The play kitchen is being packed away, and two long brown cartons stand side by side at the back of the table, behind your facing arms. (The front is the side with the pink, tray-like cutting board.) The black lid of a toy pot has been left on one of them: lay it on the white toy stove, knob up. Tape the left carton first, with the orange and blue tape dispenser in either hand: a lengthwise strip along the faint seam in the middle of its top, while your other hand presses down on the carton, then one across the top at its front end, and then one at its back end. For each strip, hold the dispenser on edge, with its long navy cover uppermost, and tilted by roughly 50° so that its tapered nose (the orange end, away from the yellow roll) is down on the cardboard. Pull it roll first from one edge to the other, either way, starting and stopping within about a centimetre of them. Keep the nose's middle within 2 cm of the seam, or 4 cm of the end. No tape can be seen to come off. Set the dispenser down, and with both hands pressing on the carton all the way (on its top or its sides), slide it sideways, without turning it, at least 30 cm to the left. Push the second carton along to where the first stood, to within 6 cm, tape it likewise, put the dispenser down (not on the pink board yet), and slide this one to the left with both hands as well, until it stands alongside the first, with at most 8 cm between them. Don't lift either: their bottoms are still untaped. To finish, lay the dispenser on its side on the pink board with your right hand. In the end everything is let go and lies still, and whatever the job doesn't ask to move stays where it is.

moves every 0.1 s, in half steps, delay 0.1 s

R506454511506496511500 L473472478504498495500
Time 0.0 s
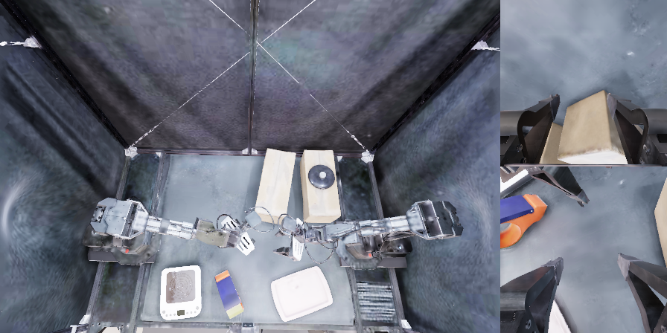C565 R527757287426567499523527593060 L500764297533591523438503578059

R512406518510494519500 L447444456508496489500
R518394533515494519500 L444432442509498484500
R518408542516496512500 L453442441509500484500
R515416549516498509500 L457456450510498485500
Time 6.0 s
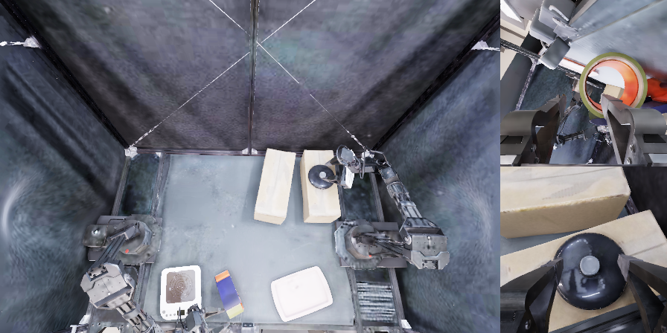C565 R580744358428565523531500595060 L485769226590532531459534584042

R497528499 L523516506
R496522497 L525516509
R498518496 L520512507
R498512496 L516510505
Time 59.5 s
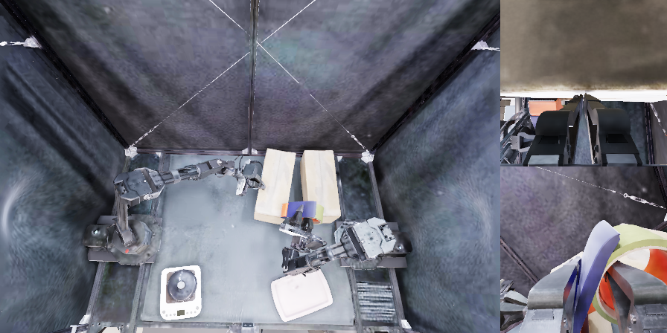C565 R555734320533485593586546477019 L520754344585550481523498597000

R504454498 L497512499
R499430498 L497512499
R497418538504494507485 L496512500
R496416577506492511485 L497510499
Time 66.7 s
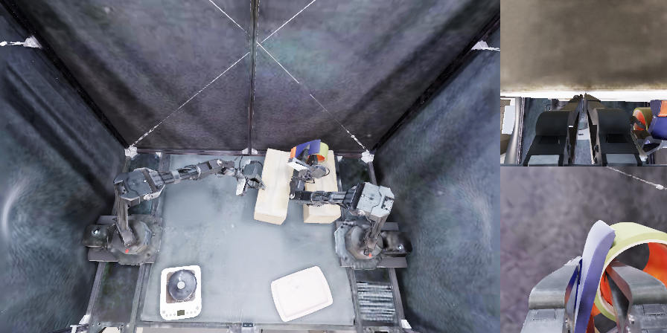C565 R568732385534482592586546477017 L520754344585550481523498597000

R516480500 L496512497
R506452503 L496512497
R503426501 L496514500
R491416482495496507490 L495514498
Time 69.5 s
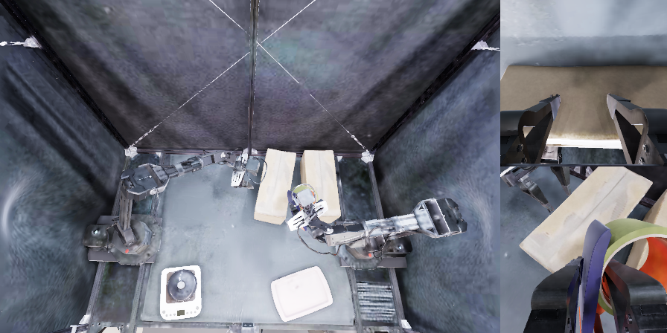C565 R541733319467567566585492551015 L509767356563576484524501597058

R453512434487462489490 L506482503
R452512435487462489490 L505484502
R451514433489464488490 L503486501
R450518432489464488490 L503490501
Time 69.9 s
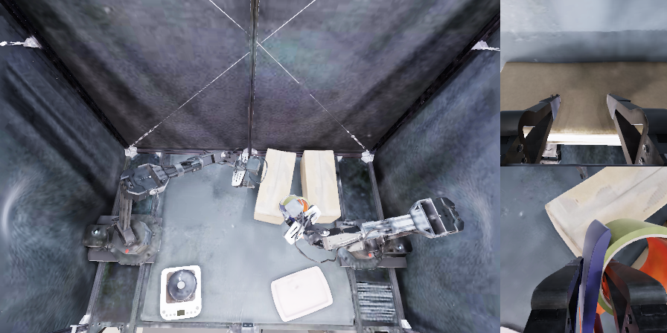C565 R536739308463577551569487571015 L510766356564576485524500597058

R450520432487462489490 L500496500
R451524433487462489490
R451524433488464490490
R461510453492478498490
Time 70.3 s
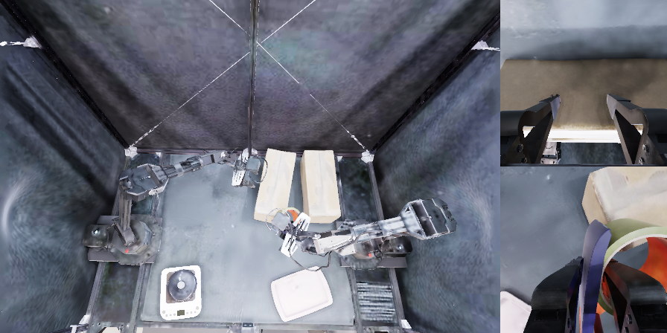C565 R531747296463586535548485586015 L510765356564575485523499597058

R462514455492478498490
R457522450490472494490
R462514459492478498490
R462520459492478498490
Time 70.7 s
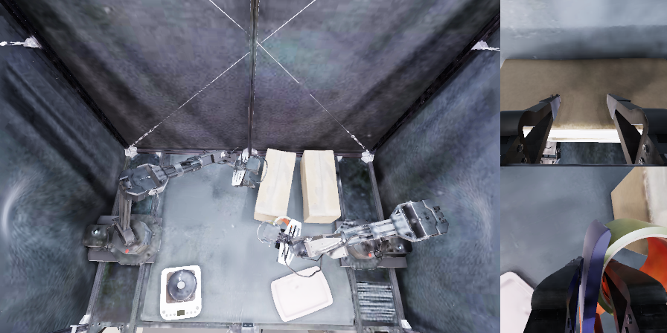C565 R528753289466591525533487593015 L510765356564575485523499597058

R458528452491474496490
R463524456491478496490
R465528460489480497490
R462538459489478497490
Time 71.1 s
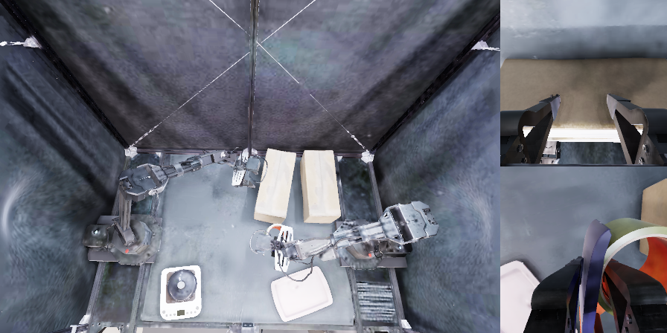C565 R526761282470594515517490598015 L510765356564575485523499597058

R463540465489478497490
R469534476494488497490
R472528486496496497490
R475522491499500498490
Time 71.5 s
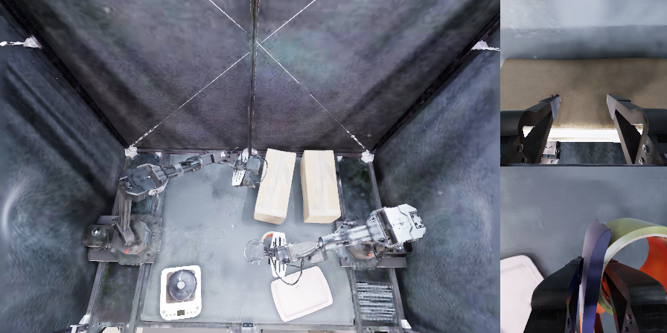C565 R524771277476597507506494600015 L510765356564575485523499597058

R476514493500500500490
R474506494
R475502495502500504490
R477500494
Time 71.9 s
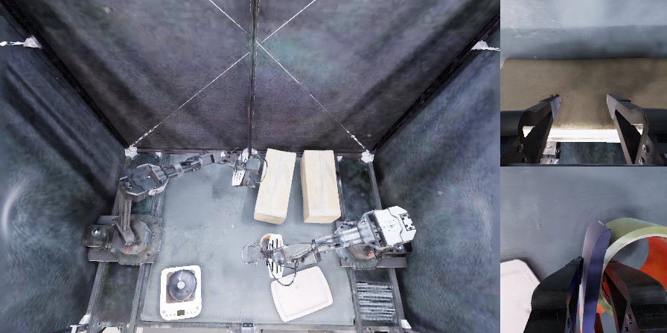C565 R524776277480598507505493600015 L510765356564575485523499597058

R477498494500500504490
R476498493500498504490
R476498493500500504490
R478494493
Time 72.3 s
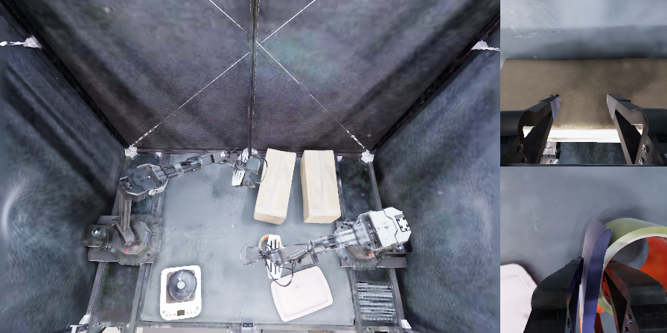C565 R524779277483598508504493600015 L510765356564575485523499597058

R478488493499500507490
R477482494499500507490
R477482494499500507490
R479482495499500507490
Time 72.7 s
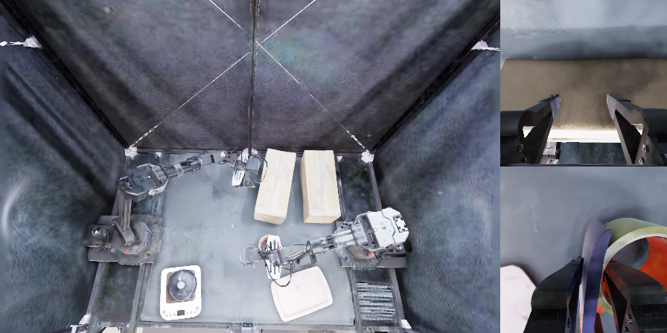C565 R523779276483598507504493600015 L510765356564575485523499597058

R478482498500502509490
R485486497501502506490
R489488497
R494490497
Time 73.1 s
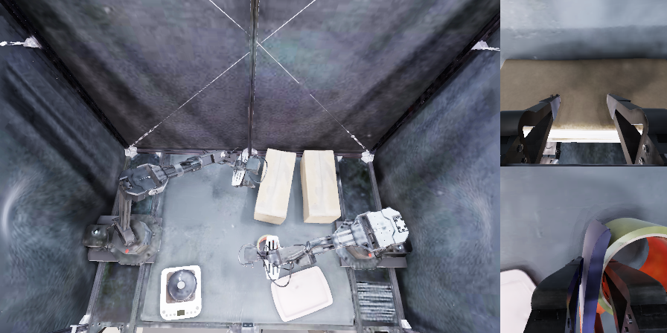C565 R521778276481598508504493600015 L510765356564575485523499597058

R497494499
R498496501
hold
hold
R498496501
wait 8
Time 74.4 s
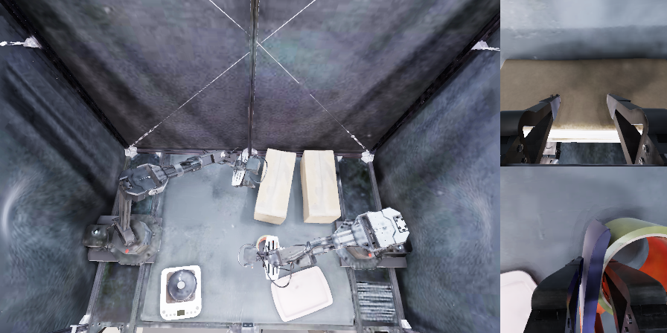C565 R521777276480598508505493600015 L510765356564575485523499597058

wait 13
R500516500
R500532500
R503538501
R508544502
R511536503
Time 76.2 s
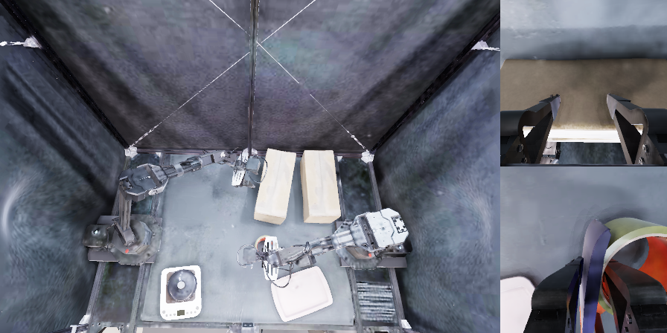C565 R519780276477597507504494600015 L510765356564575485523499597058

R512530501
R513526502
R513522502
R513522502
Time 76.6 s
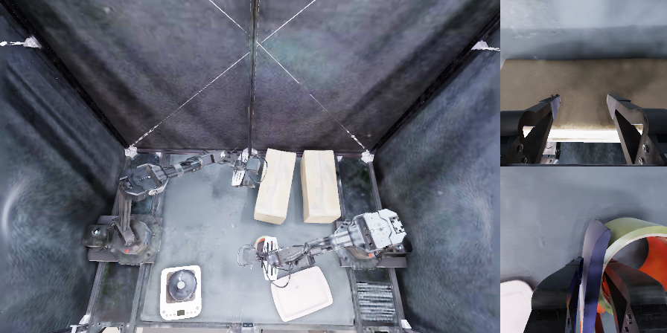C565 R519781276477597507504494600015 L510765356564575485523499597058

R511520503
R514522501501500493524
R510514502500500496524
R507510501501500497519
R504508500
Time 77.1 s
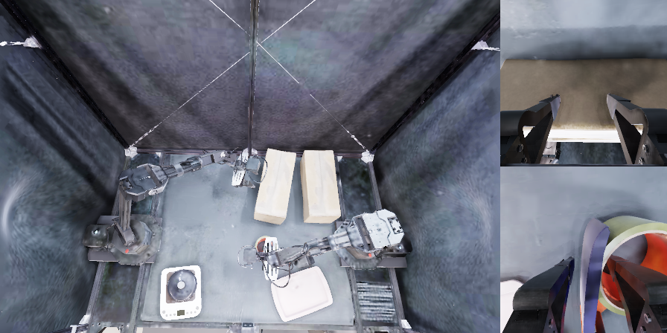C565 R520783276479598508504493600037 L510765356564575485523499597058

hold
hold
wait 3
R500468500
R500438500
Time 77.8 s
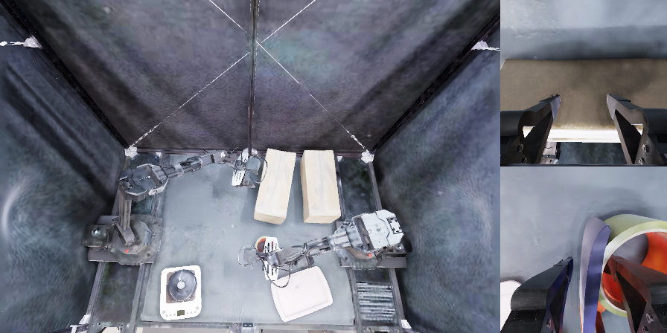C565 R521783276481598508505493600037 L510765356564575485523499597058

R495410498
R489424497
R493426508498500508500
R499418519498502508500
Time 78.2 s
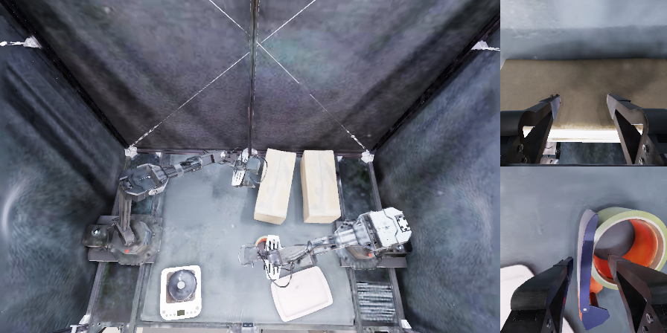C565 R522773276482598508505492600037 L510765356564575485523499597058

R502406529498502510500
R499428523498502508500
R505438534498504508505
R512442548499504507505
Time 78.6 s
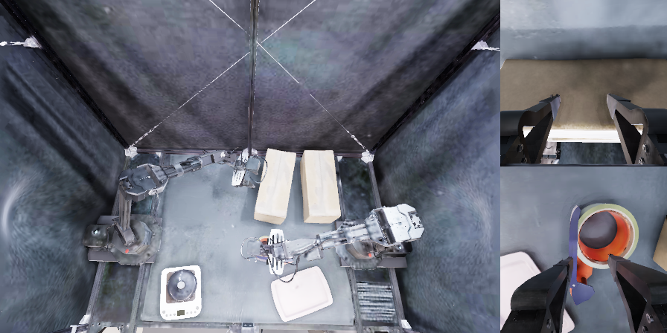C565 R524763281480598508506493600039 L510765356564575485523499597058

R520438562499504507500
R519456549498504505500
R522464549498504505507
R527466558500504504507
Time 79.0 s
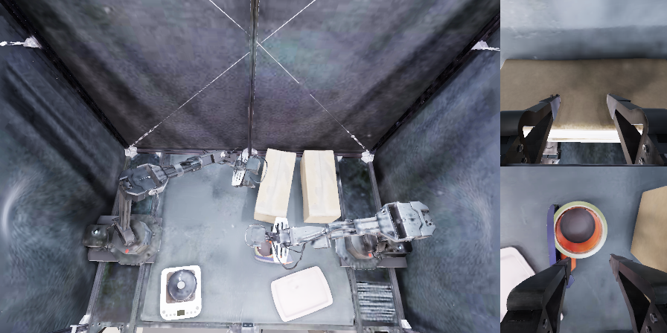C565 R527755290477597508509494599044 L510765356564575485523499597058

R532462569498504505500
R522472554500504504500
R524476553500504504507
R528478557500502504507
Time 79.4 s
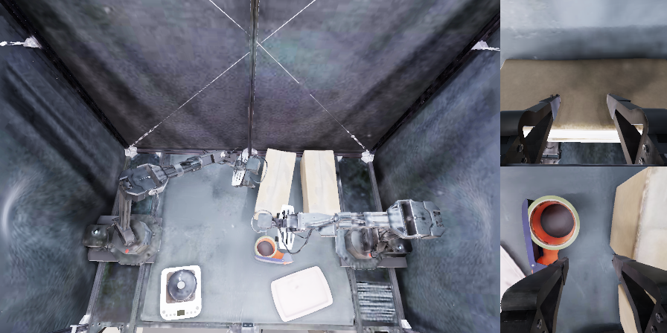C565 R531751300475596509511494599051 L510765356564575485523499597058

R532474573498506505500
R523478556498506505500
R526484552499504503505
R528486557500502504505
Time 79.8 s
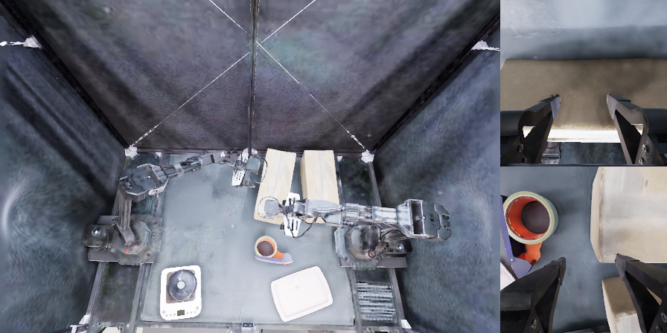C565 R536748310473596509514495599056 L510765356564575485523499597058

R534484572498504505500
R526488557497506504500
R525492555497506504500
R528494557500502504500
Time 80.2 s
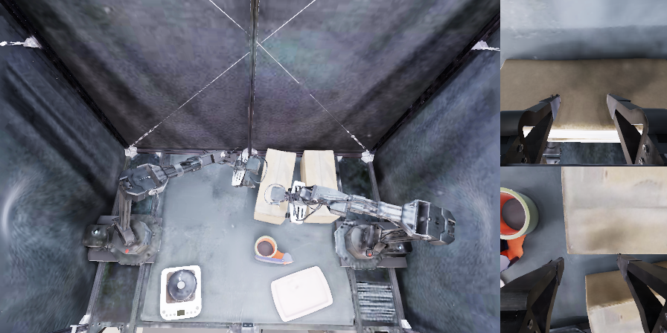C565 R541746321471595509516496599058 L510765356564575485523499597058

R534492572500504504500
R525494555500506504500
R522498554498506505500
R524504557498502505500
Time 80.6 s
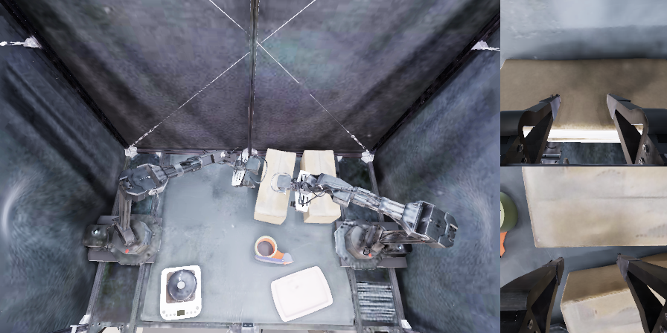C565 R546746331470595509518496598058 L510765356564575485523499597058

R532508573498504505500
R525508555497506504500
R521524548497506504500
R518542547
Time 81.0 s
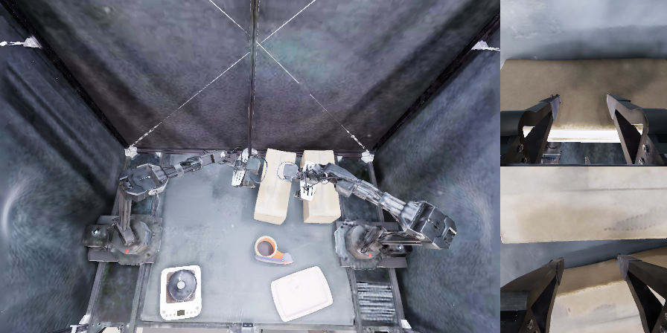C565 R551747341467594510520497598058 L510765356564575485523499597058

R523554556497506504500
R514560538497506504500
R502564517
R495562503
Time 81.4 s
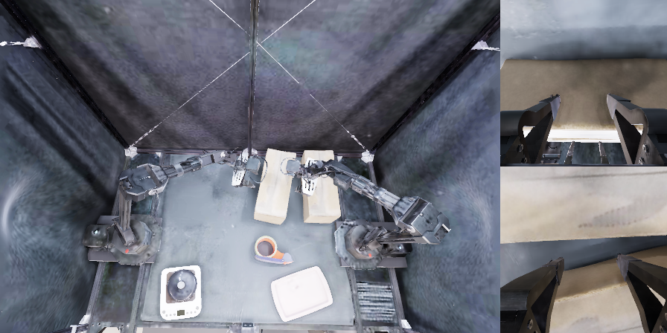C565 R554757348466593510523498597058 L510765356564575485523499597058

R496556500
R496546500
R493528499 L511500499
R490512498 L519496497500502500500
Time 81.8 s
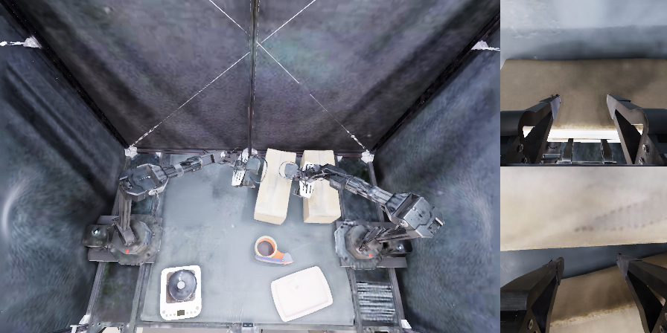C565 R553765349466593510523498597058 L510765356564575485524499597058

R489506497 L525498496
R488502499 L522500495
R485500501 L520502496
R480500501 L519504497
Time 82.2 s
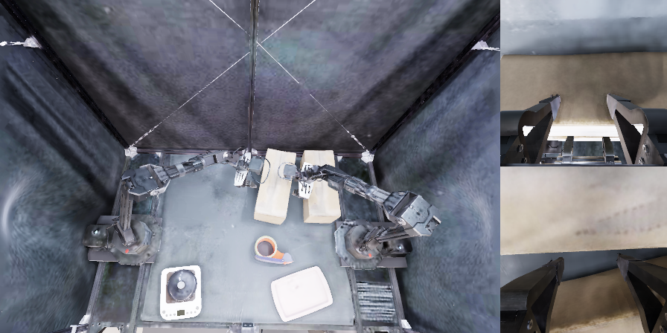C565 R553766348466594509523499597058 L513764356564575485525499597058

R478496505 L520504496
R476494506 L519504497
R482496505 L515502499
R484494504 L512502498
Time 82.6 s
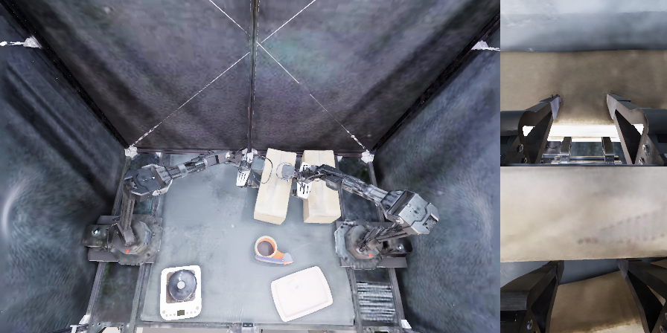C565 R552767349467594509523499597058 L514764356564576485524499597058

R484492504 L512502493
R484492504 L510502493
R484490504 L510502493
R484492504 L510500493
R486492503 L510502493
R484490504 L510502493
R486490503 L510500493
R484490504 L510500493
R486492503 L509500491
R484490504 L510500493
R486492503 L508502494
R486492503 L510500493
R484490504 L510500493
R486490503 L509502491
R478494501 L499500489498502501500
R468496499501500506500 L491498487
R450498495502500508500 L474498482
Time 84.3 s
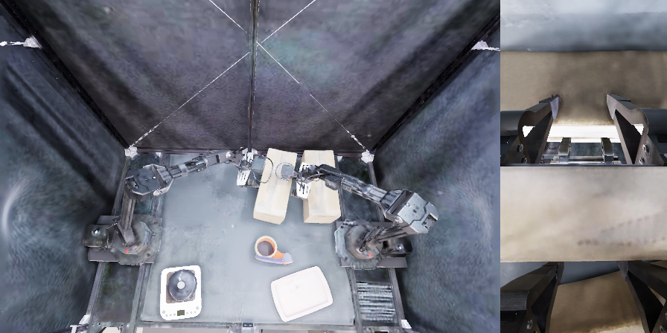C565 R551767349468594509522499597058 L514765356563576485524499597058

R436494491503500510500 L461496478501502502500
R418492492505500513500 L444492480
R410490494503500514500 L431492482501500502500
R403488497504500516500 L424490486499500503500
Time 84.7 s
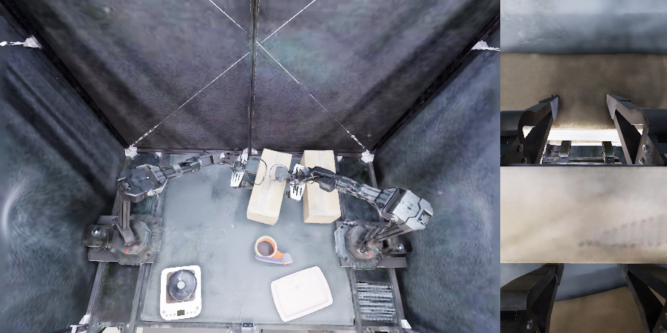C565 R541768347464593510522498597058 L505765355561577485525499597058

R402488498504500516500 L424492489499498503500
R402488503504502516500 L424492489499500503500
R403486502504500516500 L424494489499500503500
R403486502504500516500 L424496489499500503500
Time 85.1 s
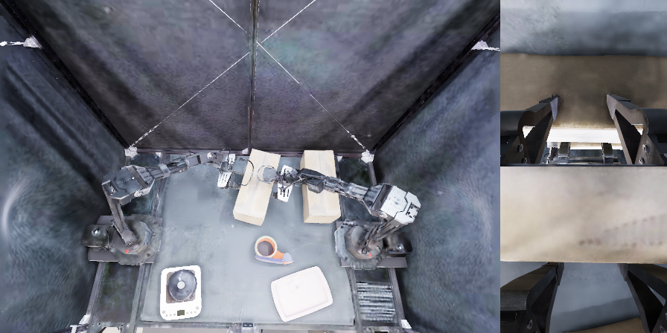C565 R527769347459590511522498598058 L491765354559579485525499597058

R403486502504502516500 L424500489499500503500
R403484502504502516500 L422500490500500504500
R402482503504500516500 L420502491
R400482504506500515500 L422504490498500505500
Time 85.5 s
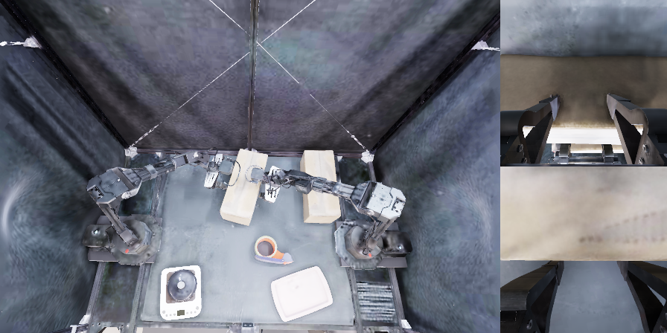C565 R513770347454588512523499597058 L477765354558581486525498597058

R403480505505500518500 L421504492
R401480501505498518500 L420506491498500505500
R402478503505500518500 L420506491
R401478501504500516500 L420508491497500504500
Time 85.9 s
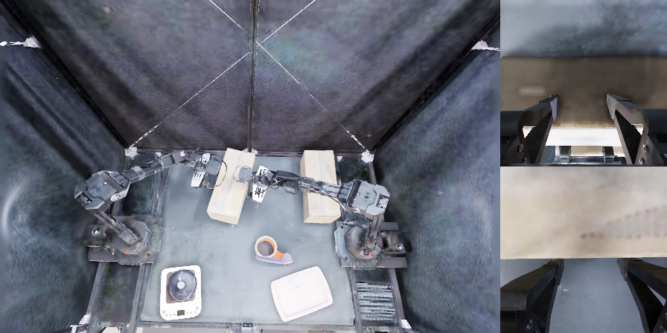C565 R499771348449585513523499597059 L463765355555582488525498597058

R402478498507500517500 L420510491497500504500
R402476498507498517500 L421510488497500506500
R402474498505498518500 L421510488497500506500
R401472497505498518500 L421510488497500506500
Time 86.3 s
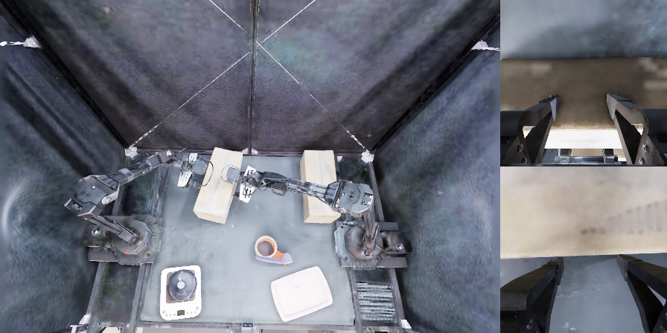C565 R486772349445582515524498597059 L451766355554584488525498597058

R401472497505498518500 L420510486496500505500
R411472495506498515500 L432510487
R422468494506498515500 L442508486495502503500
R440468494505498513500 L458508484
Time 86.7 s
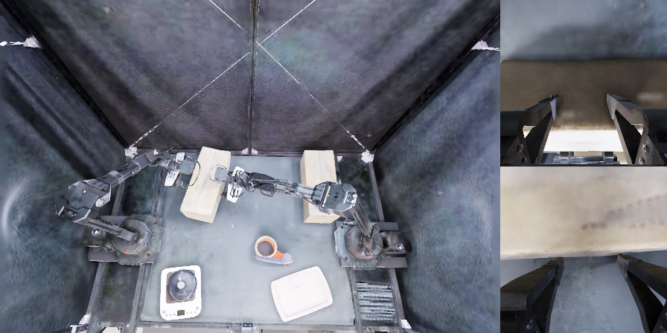C565 R472772350440578517525498597059 L437766356551585490524497597058

R448468492504496512500 L468508483
R463468490505496509500 L483508484
R474468494505498509500 L493510483
R481468490504496507500 L500508484
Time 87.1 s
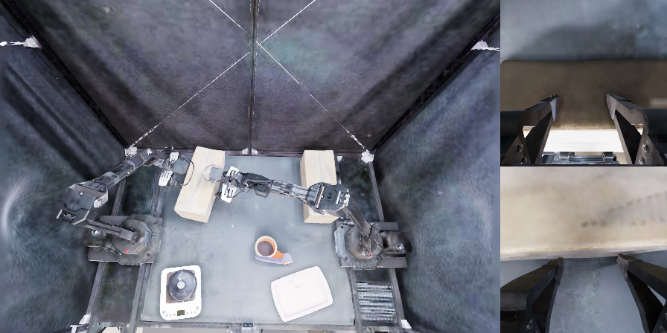C565 R468773350439577517525498597059 L433766356551585490524498597058

R480468488504496507500 L500508484
R501468486504498507500 L482508487
R524468481504496507500 L461508491
R552462483503496505500 L468478495
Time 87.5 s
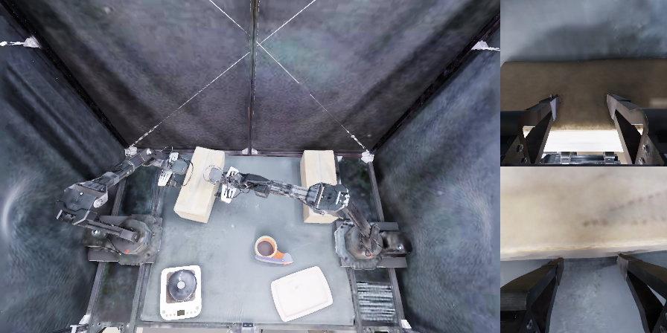C565 R468773348438576517523498597059 L431766355551585487527498596058

R573454497 L478450501
R583452507501500502500 L491428500
R563460516 L493450504
R566464517501500502500 L497448504
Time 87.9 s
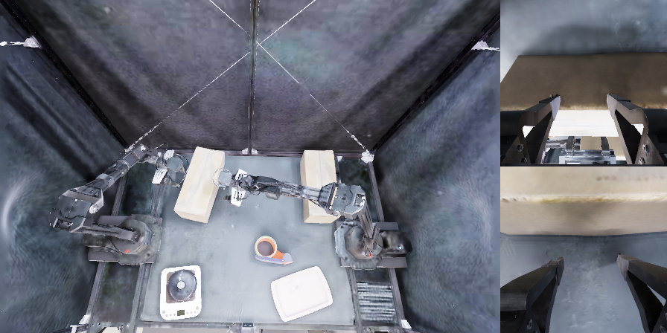C565 R479768346437576515521498598059 L429756354551585486527499596058

R576466511 L504440503
R587464510501500502500 L510426502
R564470513 L505448502
R565472511498500501500 L512452501
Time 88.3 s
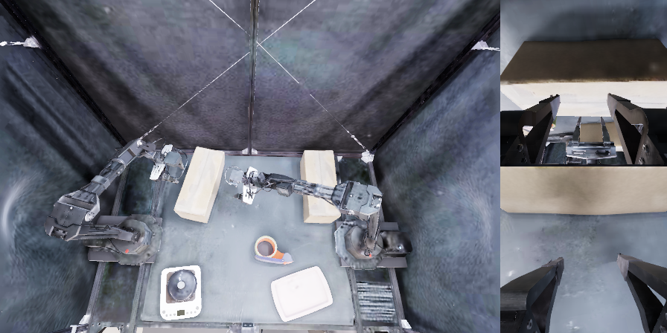C565 R490765346437576514519498598059 L431745354551585486526500596058

R575474510 L520444503
R590472511499500498500 L529432498
R567478512 L519452501
R568480509 L525456500501496497500
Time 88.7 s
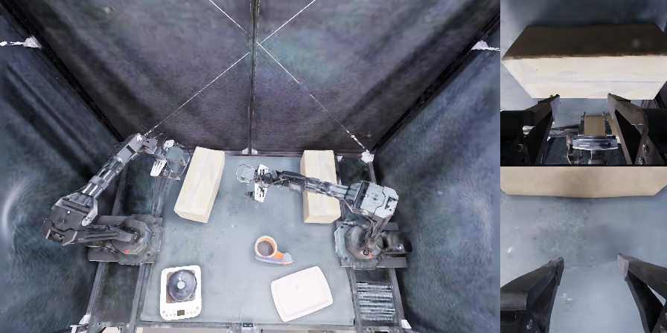C565 R502762347437577513518498598059 L436735353551585486527500596058

R577480504499498498500 L538452503501494493500
R590478506 L549444499498492488500
R568484509 L537460501497494490500
R567486507497500499500 L543470500497494490491
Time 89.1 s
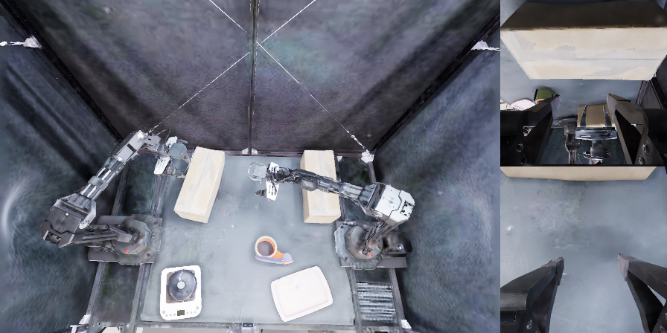C565 R513758348438577513517497599059 L443727352556582487524499597058

R577488504 L554472498499492489491
R590486504498498496500 L571468496498492488494
R567488507 L550480500500494491500
R565490504 L551488502499494489489
